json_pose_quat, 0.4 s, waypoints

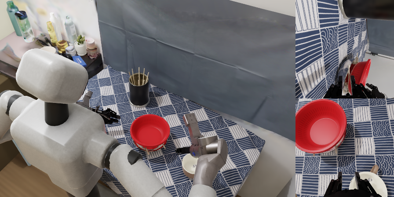R 305 -318 128, 29 48 -83, 70 -70 -16, 30. L 339 44 87, 54 -69 -49, 39 -31 87, 18. Camera -336 -506 1154, 60 33 -73, 49 -87 0
{"right": {"position": [0.305, -0.318, 0.128], "rotation": [0.178, -0.892, -0.343, -0.233], "gripper": 0.030}, "left": {"position": [0.339, 0.044, 0.087], "rotation": [0.488, 0.797, 0.327, 0.137], "gripper": 0.018}}

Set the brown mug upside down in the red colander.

{"right": {"position": [0.249, -0.382, 0.109], "rotation": [0.089, -0.793, -0.541, -0.267]}, "left": {"gripper": 0.019}}
